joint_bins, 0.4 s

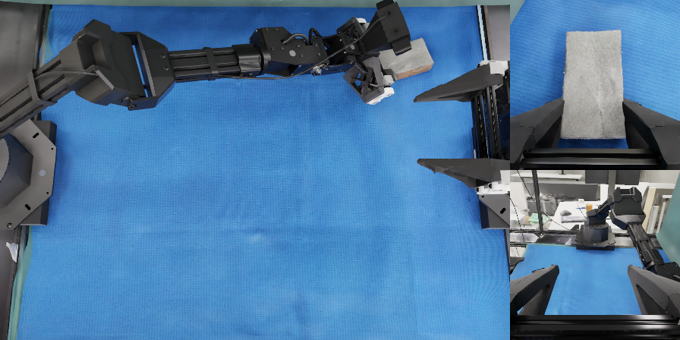R joints 0 -53 71 -2 -17 -1, -2 -184 303, -2 100 -1, 100 2 4, 69. L joints 17 59 -38 1 11 -1, 217 -232 17, 23 -74 -63, -95 -30 0, 46. Camera -164 16 811, 21 0 -98, 1 -100 0

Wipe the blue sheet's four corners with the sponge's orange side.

128 128 128 128 128 128 255 128 105 165 125 114 130 129
